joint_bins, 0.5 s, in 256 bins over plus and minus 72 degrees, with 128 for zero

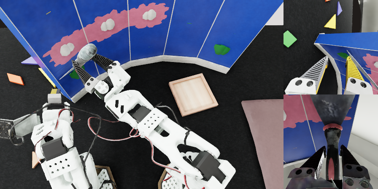R joints -47 -17 36 -33 93, 203 109 260, 67 70 25, -72 69 0, 21. L joints -28 -75 53 61 -17, 165 181 164, 73 30 -62, 67 -10 74, 28. Camera -12 3 573, 42 -3 -91, -1 -100 2

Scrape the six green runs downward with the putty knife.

128 148 140 94 128 0 128 128 128 128 128 65
